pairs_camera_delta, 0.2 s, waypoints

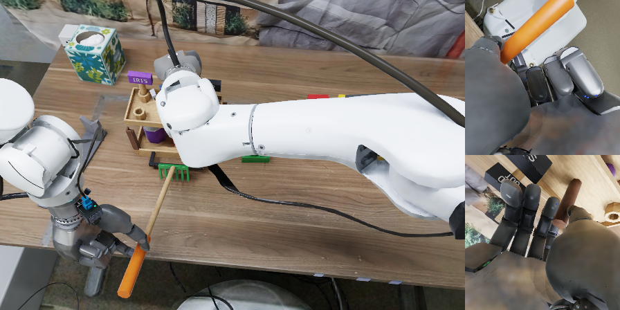R -139 -145 780, -49 24 84, 5 -95 30, 19, tips -74 148 233, -75 178 230, -92 134 186, -105 129 162, -108 128 139. L -167 175 637, 73 65 21, -66 59 47, 17, tips -69 147 217, -68 177 218, -36 153 135, -15 153 131, 1 157 123. Camera 786, 0 -54 -84

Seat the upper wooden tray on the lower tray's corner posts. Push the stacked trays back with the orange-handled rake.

R: position x=+1 y=-2 z=+0 rotation rx=+0.1 ry=+0.1 rz=+0.1 grip=-19 thumb thumb_x=+0 thumb_y=+0 thumb_z=+0 index index_x=+0 index_y=+0 index_z=+0 little little_x=+0 little_y=+0 little_z=+0 | L: position x=+2 y=+0 z=-1 rotation rx=-0.3 ry=+0.2 rz=+0.1 grip=-17 index index_x=+0 index_y=+0 index_z=+0 middle middle_x=+0 middle_y=+0 middle_z=+0 little little_x=+0 little_y=+0 little_z=+0
